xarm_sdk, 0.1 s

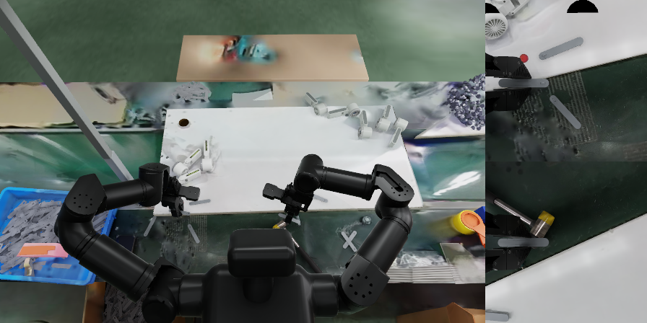R 342 -163 33, -1 1 -100, 92 -40 -1, 15. L 377 300 36, 0 0 -100, -98 22 0, 15. Camera -98 33 1222, 52 0 -86, -2 -100 -1
right.set_servo_cartesian([342.0, -163.1, 32.9, -179.5, -0.1, 66.6])
right.set_gripper_position(117)
left.set_servo_cartesian([377.3, 300.0, 36.2, -180.0, -0.1, -102.7])
left.set_gripper_position(117)

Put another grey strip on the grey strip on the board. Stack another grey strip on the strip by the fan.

right.set_servo_cartesian([360.7, -194.4, 34.7, -180.0, 0.3, 65.8])
right.set_gripper_position(0)
left.set_servo_cartesian([385.8, 273.3, 37.1, -180.0, -0.1, -98.1])
left.set_gripper_position(0)
